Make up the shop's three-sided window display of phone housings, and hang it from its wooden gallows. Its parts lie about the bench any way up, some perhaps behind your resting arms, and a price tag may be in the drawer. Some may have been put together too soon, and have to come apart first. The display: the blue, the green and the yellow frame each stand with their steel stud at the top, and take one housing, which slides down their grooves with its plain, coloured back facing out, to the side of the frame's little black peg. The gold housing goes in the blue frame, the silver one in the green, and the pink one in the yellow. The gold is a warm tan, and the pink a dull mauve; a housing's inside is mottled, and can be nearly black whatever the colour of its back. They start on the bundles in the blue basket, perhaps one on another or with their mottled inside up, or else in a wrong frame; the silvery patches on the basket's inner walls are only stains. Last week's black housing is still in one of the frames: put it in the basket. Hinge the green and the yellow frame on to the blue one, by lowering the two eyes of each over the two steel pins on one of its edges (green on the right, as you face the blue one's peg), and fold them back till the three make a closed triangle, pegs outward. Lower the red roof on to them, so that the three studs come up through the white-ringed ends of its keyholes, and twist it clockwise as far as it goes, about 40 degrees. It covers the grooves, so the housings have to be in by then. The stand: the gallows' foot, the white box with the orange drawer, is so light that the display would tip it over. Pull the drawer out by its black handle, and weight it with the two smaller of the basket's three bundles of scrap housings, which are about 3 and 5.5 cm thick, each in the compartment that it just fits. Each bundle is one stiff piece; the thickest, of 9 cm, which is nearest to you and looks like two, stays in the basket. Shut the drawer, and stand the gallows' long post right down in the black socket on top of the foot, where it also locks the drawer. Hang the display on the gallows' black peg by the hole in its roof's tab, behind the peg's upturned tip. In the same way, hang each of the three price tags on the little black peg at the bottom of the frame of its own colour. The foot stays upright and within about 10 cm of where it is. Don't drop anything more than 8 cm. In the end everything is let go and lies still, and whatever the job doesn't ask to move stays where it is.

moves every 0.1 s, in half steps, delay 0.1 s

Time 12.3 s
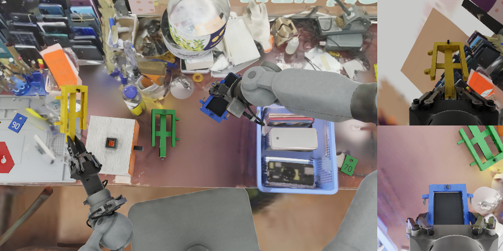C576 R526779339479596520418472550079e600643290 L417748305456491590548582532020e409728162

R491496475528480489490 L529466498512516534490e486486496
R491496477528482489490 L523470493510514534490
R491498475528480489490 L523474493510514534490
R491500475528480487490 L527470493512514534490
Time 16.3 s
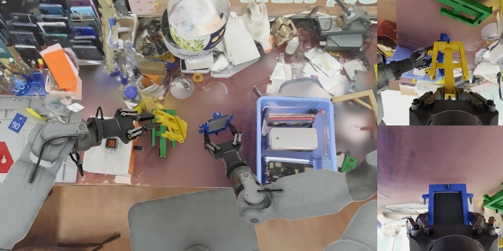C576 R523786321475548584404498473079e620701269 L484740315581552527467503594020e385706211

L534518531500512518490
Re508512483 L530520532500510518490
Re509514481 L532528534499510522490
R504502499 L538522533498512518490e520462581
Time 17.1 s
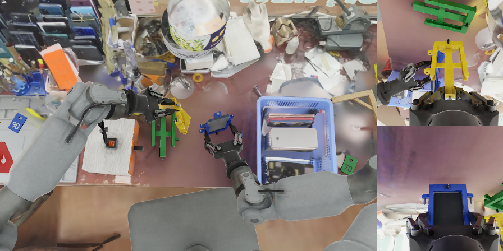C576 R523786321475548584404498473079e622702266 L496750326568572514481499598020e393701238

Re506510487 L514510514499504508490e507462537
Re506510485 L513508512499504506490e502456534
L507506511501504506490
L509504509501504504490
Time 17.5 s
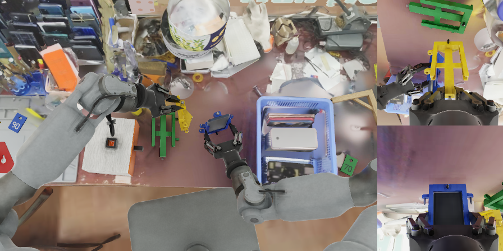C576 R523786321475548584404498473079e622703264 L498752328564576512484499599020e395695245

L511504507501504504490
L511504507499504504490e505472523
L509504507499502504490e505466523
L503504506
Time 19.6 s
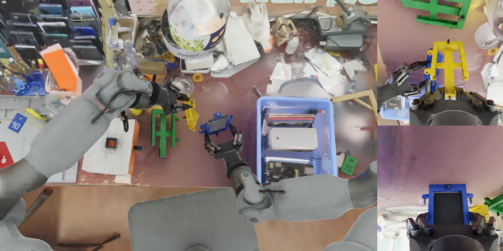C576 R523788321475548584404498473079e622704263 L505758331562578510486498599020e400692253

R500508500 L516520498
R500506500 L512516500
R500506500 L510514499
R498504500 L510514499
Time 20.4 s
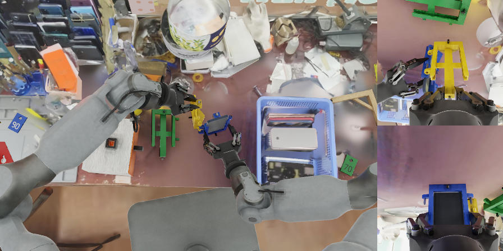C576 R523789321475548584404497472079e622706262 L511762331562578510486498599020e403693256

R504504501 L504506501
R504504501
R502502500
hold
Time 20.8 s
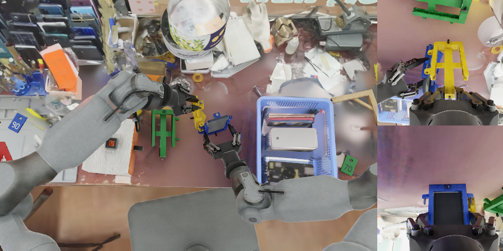C576 R523789321475548584404498472079e623706262 L512763331561578510486498599020e404692257

R502504500
hold
hold
R502502500
R504502501
R502502500
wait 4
L498500500
L496500499500498502490
L496504499
L498506498
L498510498
L498510498
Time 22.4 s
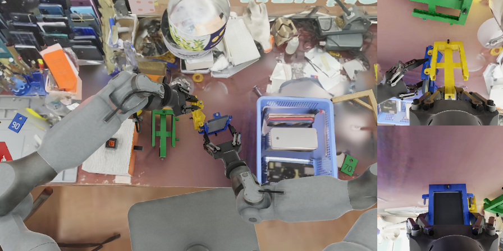C576 R523789321475548584404498472079e623706262 L511764332561579511485498599020e404692257

L498514498
L498514498
L498510498e499492504
L498506500e499490504
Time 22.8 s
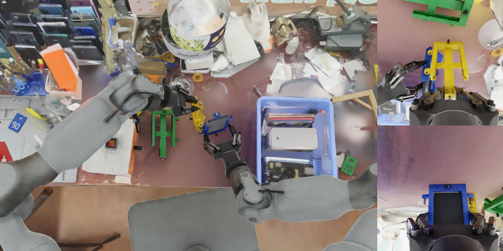C576 R523789321475548584404498472079e623706262 L511766331561579511485498599020e404692256

L498500500
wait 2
L500504500
L500510500
L504510501500512498490
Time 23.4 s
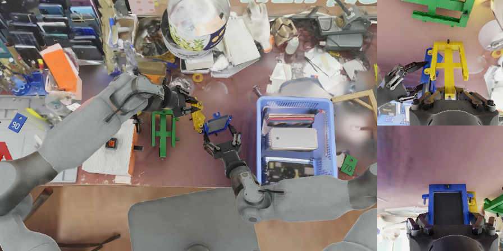C576 R523789321475548584404498472079e622706262 L511767331561579511485498599020e404691257

L508506501500524498490
L508504501500526502490
L510502501500524502490
L506502503498514500490
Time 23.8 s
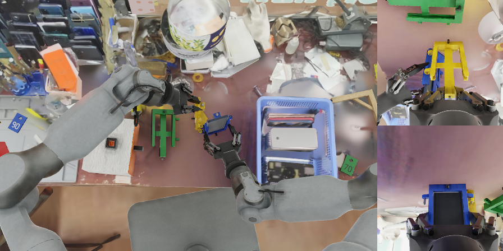C576 R523789321475548584404498473079e622706262 L513767331562578501501498600020e408690261

L504502502498514500490
L506502499500520500490
L506502501500516502490
L506502501500514502490
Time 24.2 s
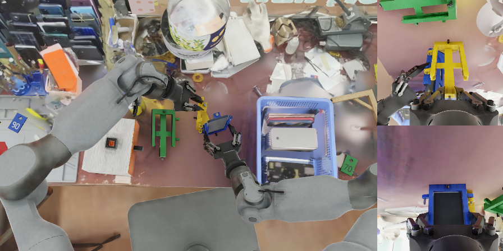C576 R523789321475548584404498473079e623706262 L515767331562578493513498599020e414688265

Re503506490 L506502499500520500490
Re503506490 L504502501500514500490
Le507486509
Le499488504
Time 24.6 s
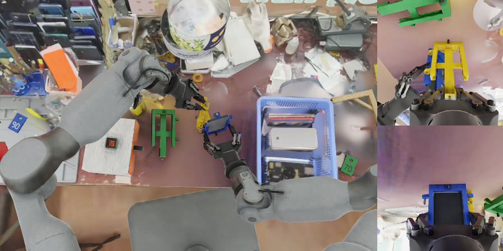C576 R523789321475548584404498473079e623707261 L516768330561578487523498597020e418687268

R500502498500500500514 L498502500500500500514
R500502498500500500511 L500502498500500500513
R500500498500500500509 L500502498500500500510
R496496499
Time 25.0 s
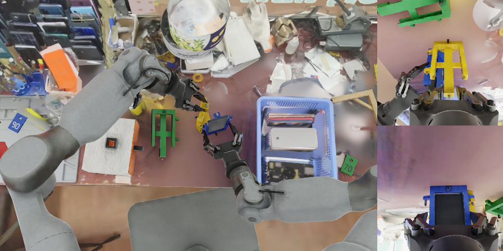C576 R523790321475548584404498473087e623707260 L516768331561578487523498597030e418686269

R496496499
R496496499
R496496499
R496496499
R496496499
R496496499
R498496500
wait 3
R502492488 L492488503
R507486477 L481478504
R510478457 L469462508
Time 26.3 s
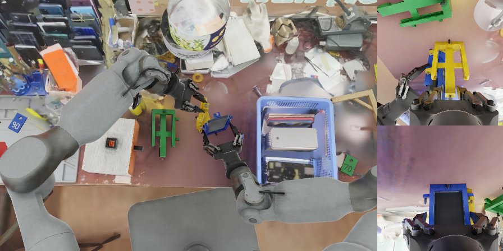C576 R523788320475548584404498473088e624706260 L515767330560578486524499597031e417685268

R509470445 L462450511
R493462443 L461452509502488500540
R483456445 L461460507502476500540
R478456453 L468466498500478498533
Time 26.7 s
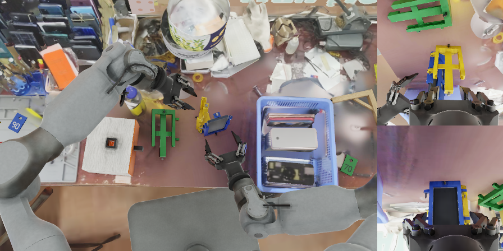C576 R524781311476548585404499473088e625706258 L506760332561579491517499599052e410682265

R456466468 L468476496500480498514
R436474480 L460484499502478500505
R423472486e455552506 L456488498500476500500
R420480496e449556503 L458492497500476498500
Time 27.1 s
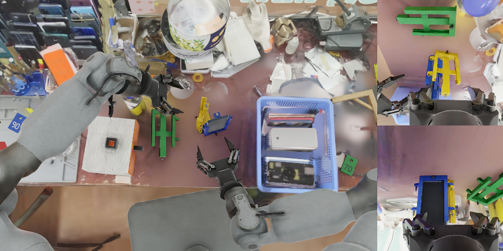C576 R516775305476548584404499473088e621710260 L497756333561579502499498600076e400680257

R421492502 L458498495500478498500
R421498506 L456500494500478498500
R420500514493506507500 L456500496500476498500
R421502522488512513500e428558495 L456502496500476500500
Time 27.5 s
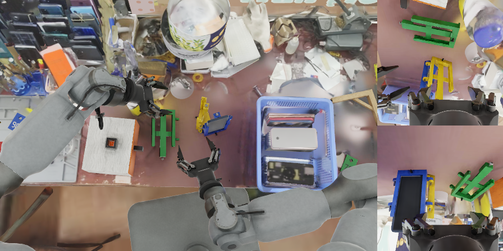C576 R502774305476550583403498474088e609720261 L487756333560579513481498598076e391681248

R420498528488514515500e427560485 L456504496500476500500
R434520530484516516500 L456502496500476498500
R443528539484516516500 L452504496500476498500
R452528542486516512500 L456504496500478500500
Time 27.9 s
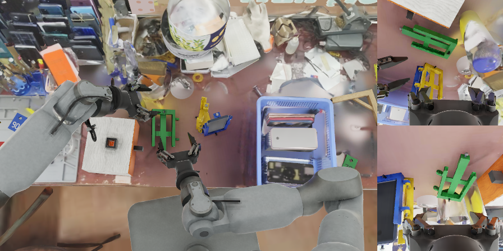C576 R488776311480556580402486485088e596729261 L477757333557579524463498593076e385682238

R468534546486514512500e459526489 L460504497498478500500
R477544551486514514500e472522484 L458504499500476498500
R493556552484518512500 L454506498500476498500
R496534530491510507500 L446508495500472500500e481490461
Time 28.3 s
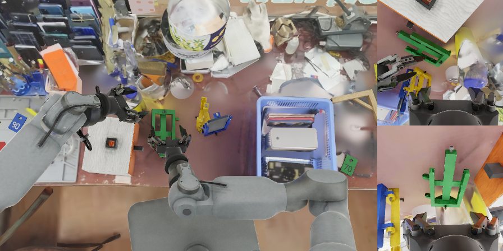C576 R482784321482562576403476497088e589733260 L467759333552579534447498585076e381683230

R497508510 L438508498500466500500e479488457
L460506495498480500500
L460508495500480500500
Re496510485 L443506501500470500500
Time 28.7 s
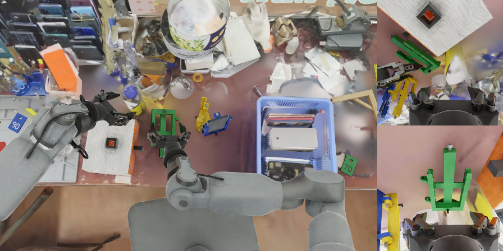C576 R482786324483563575403475500088e587734259 L455761333544579544432498573076e378682223

Re494512483 L458508497498480500500
R498502498 L462504499500480498500
L443508501502468498500e489490472
L458508497500478500500e492486483
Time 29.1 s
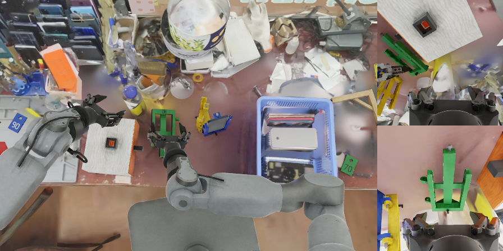C576 R482786323483564575403474500088e587735257 L444762333535578551419498558076e376682217

L462508495500482500500
Re496510485 L443506503502470500500
Re496512483 L456508498500478500500
R500504498 L464506497500480498500
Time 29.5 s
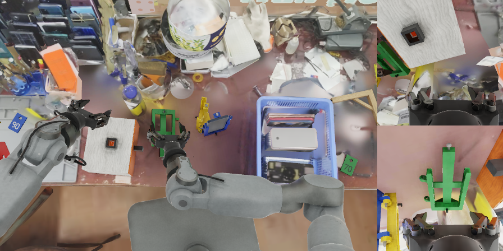C576 R481786324483563575403474500088e587736256 L433765333524579557409497542076e375681212

L445508503500470498500
L458508499500480500500
L460508501500480500500
Re496510485 L439510502500468500500
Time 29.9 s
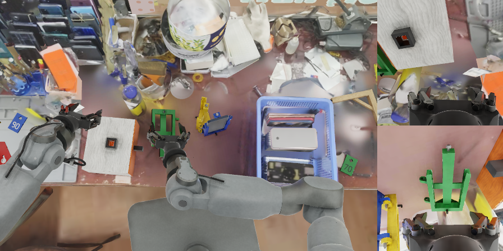C576 R481786323483564575403474500088e587737255 L424767332515579560404498527076e374681210

Re494512483 L458508501500478500500
R501504496 L458508501500478500500
L437510502502468498500
L456510500502480500500
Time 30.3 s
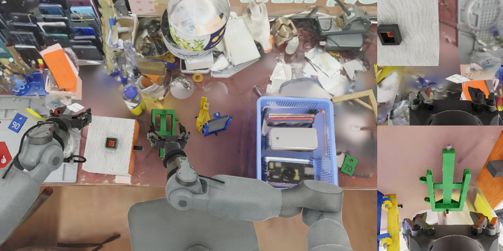C576 R481786323483564575403474500088e587738253 L414769332503579562400498508076e374682208

L454512498500478500500
Re496508485 L439512502500468500500
Re494510483 L457508503500478500500
L459508503500478498500
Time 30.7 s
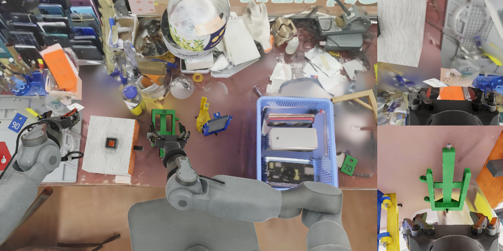C576 R481786324483563575403474500088e586739252 L402771332491579561401497489076e374683208

L441512502500470498500
L457510503500480500500
L457510503502478500500
Re494508485 L443512503502468500500
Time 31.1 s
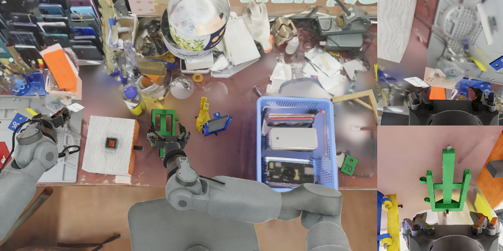C576 R481786323483564575403474500088e586739250 L392773331481579559404498473076e375684208

Re494510483 L458512501500478500500
L457510503500478500500
L441514502500468500500
L457510505500478500500
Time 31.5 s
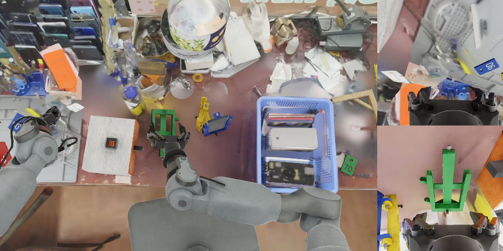C576 R481787323483564575403474500088e586740248 L382776331470578554411497454076e376686211

L455512502502478498500
Re494508487 L441518500502468498500
Re494510483 L458514501500478500500
L459518503500478500500
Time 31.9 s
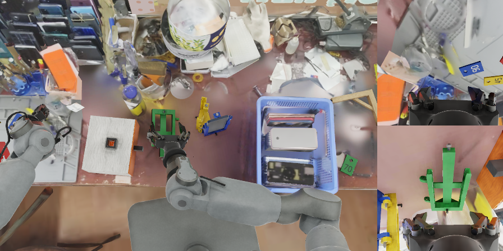C576 R481786324483563575403474500088e586741247 L371779330461578548421498439076e377689214

L443526501500468500500e517534522
L458520501500478500500e514528514
L462518499500480498500
L458520501502476500500
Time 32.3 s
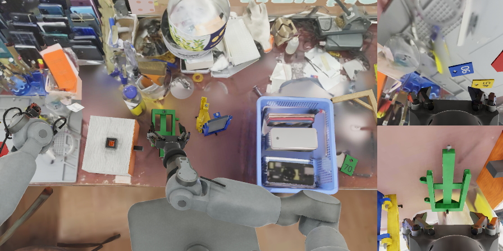C576 R481786323483564575403474500088e585742246 L363783330453578541432498427076e380694217

Re494508487 L459522503502476500500
Re494508485 L478516501500486500500
L482512502500490500500
L484516502500488498500
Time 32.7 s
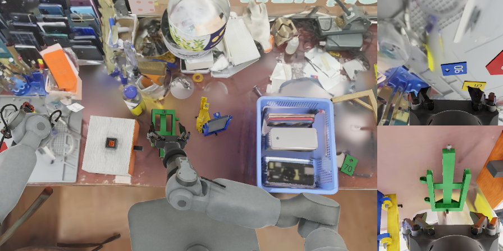C576 R481786323483564575403474500088e585742244 L356786329448578535442498419076e382697221

L484516500500488498500
L486514500500490500500
L490512501500490500500
Re494506487 L494510501500492500500
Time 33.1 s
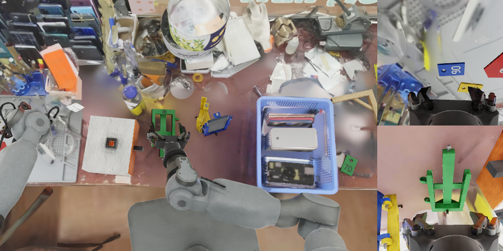C576 R481786323483564575403474500088e585743244 L353789329446578531448498415076e384699224

Re494508485 L492508503502494500500
L492508501502494500500
L494508501500494498500
L496506503
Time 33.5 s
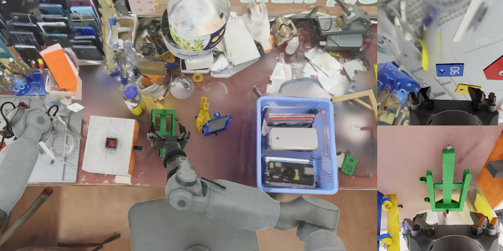C576 R481786323483564575403474500088e584743242 L351791329444578529452498412076e385700225

L498502504
hold
L503500504
L503500504
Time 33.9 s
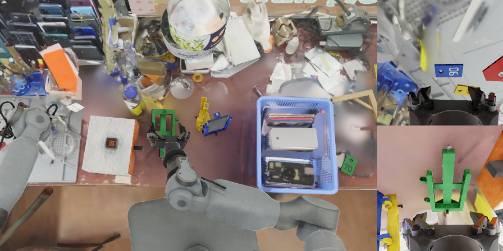C576 R481786323483564575403474500088e584743242 L351792329444578528453498412076e386700226

hold
hold
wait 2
R496516503 L500516500
R491530505 L498532498
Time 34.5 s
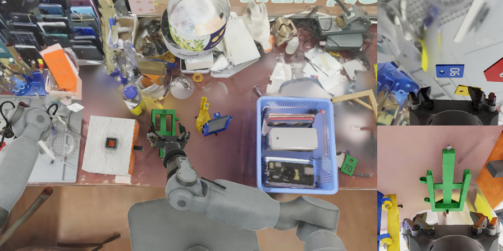C576 R481787324483563575403474500088e584743242 L351792329445578528453498412076e386701226

R494534503500502498500 L497536494
R492528499 L495530491
R490522499 L497524494
R494514499 L499516494
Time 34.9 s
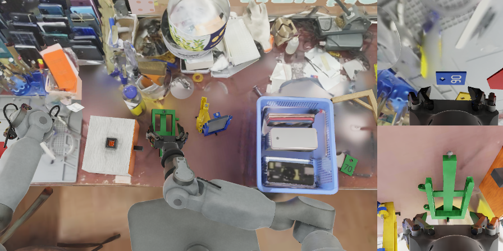C576 R480792325484563576403475501088e582744242 L351798329445579528453499412076e388703227

R498512500 L499514494
R496512499 L498514498
R496512499 L499516496
R496512498 L499514496
